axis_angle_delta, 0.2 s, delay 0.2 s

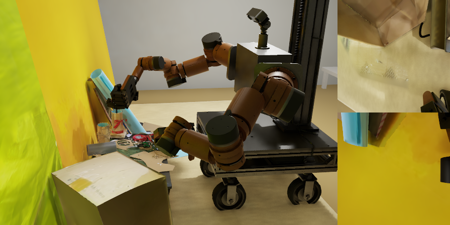R 701 -229 280, 90 -38 -20, -41 -91 -12, 0, tips -99 -88 132, -87 -97 130, -43 -75 98, -38 -90 41, -19 -109 35. L 354 256 159, -29 34 -90, 67 -59 -44, 151, tips -96 47 167, -183 207 114, -158 228 109, -37 91 42, -19 109 34. Camera 561 1713 911, -10 -93 -34, -99 10 0

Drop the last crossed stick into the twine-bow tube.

right position: 1.1 -1.3 0.8; rotation: -0.65 -0.74 -0.20 4.7; thumb: -0.1 0.0 0.1; index: 0.0 0.0 0.0; middle: 0.0 0.0 0.0; ring: 0.0 0.0 0.0; little: 0.0 0.0 0.1
left position: 0.0 0.0 0.0; rotation: -0.90 0.19 0.39 0.1; gripper: 15.0; thumb: 0.0 0.0 0.0; index: 0.0 0.0 -0.1; middle: 0.0 0.0 0.0; ring: 0.0 0.0 0.0; little: 0.0 0.0 0.1
